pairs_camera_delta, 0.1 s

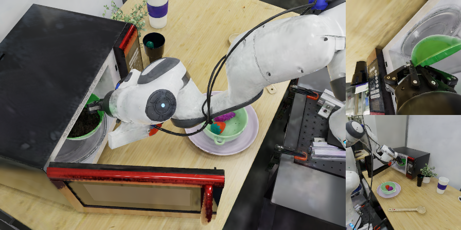R -216 -34 985, -57 -3 82, -80 25 -54, 5. Camera 972, 0 -54 -84

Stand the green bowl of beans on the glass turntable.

position x=-28 y=+16 z=+24 rotation rx=-0.1 ry=+0.5 rz=+0.9 grip=-5
